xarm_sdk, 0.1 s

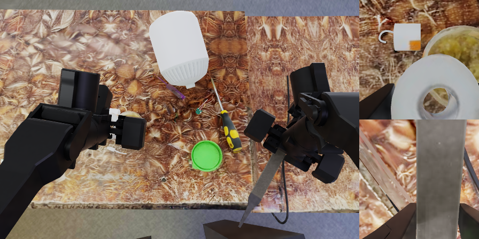R 247 -277 64, -2 0 -100, -71 -71 1, 21. L 381 81 83, 39 -15 -91, -34 -94 1, 46. Camera 172 -36 636, 33 -7 -94, -20 -98 0
right.set_servo_cartesian([247.1, -277.5, 64.5, 179.5, 0.8, -45.1])
right.set_gripper_position(204)
left.set_servo_cartesian([381.3, 80.7, 82.8, 179.5, -24.4, -19.5])
left.set_gripper_position(457)

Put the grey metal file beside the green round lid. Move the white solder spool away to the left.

right.set_servo_cartesian([243.9, -219.3, 64.2, 180.1, 0.8, -61.6])
right.set_gripper_position(0)
left.set_servo_cartesian([394.4, 146.4, 81.1, 180.0, -24.3, -19.9])
left.set_gripper_position(376)
